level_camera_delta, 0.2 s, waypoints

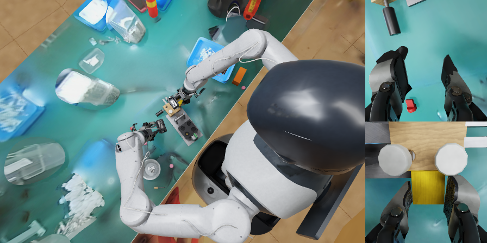R -8 1136 354, -34 91 -25, -59 0 80, 39. L -147 1090 186, 33 83 45, 36 33 -87, 37. Camera 1179, 1 98 20, 100 -1 0

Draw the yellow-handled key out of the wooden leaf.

R500500500500500500487 L504519552512486494501
